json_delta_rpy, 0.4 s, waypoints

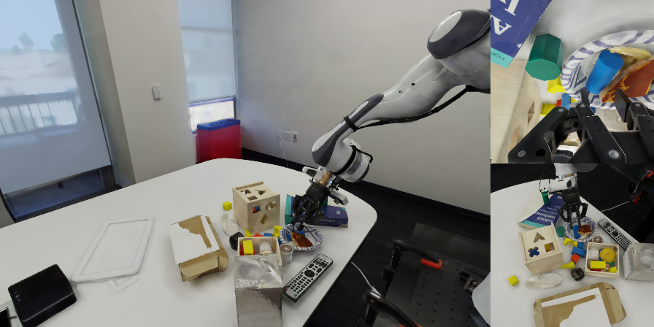R 525 -194 62, 28 50 -82, -91 40 -7, 35. Camera 155 518 612, 60 -71 -37, -77 -63 -4

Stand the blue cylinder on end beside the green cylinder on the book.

{"arm": {"position": {"x": -26.4, "y": -23.1, "z": -7.7}, "rotation": {"roll": -10.8, "pitch": -5.8, "yaw": -11.3}}}
